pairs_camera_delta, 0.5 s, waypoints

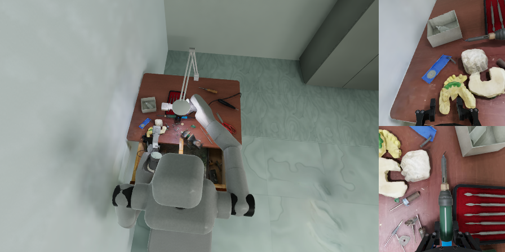R -91 -65 1375, -45 20 87, 7 -96 26, 21. L -256 62 1313, -28 -50 82, 93 7 36, 36. Camera 1239, 2 -46 -89

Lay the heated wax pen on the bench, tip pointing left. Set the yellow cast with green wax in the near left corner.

R: position x=+0 y=+0 z=+0 grip=-21 | L: position x=-5 y=+1 z=+9 rotation rx=-0.4 ry=-0.4 rz=-0.4 grip=-36
